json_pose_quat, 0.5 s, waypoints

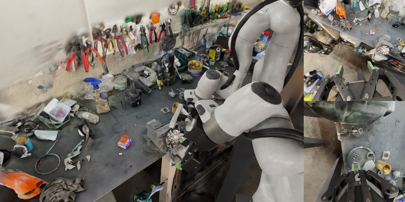R 357 -150 69, 23 -1 -97, 83 -52 20, 14. L 346 356 397, 48 -2 -88, -2 -100 2, 88. Camera 324 808 997, 20 -74 -64, -96 -27 1
{"right": {"position": [0.357, -0.150, 0.069], "rotation": [0.059, 0.867, 0.485, 0.099], "gripper": 0.014}, "left": {"position": [0.346, 0.356, 0.397], "rotation": [0.010, 0.969, -0.008, 0.248], "gripper": 0.088}}

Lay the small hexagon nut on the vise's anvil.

{"right": {"position": [0.354, -0.151, 0.053], "rotation": [0.057, 0.875, 0.470, 0.106]}}
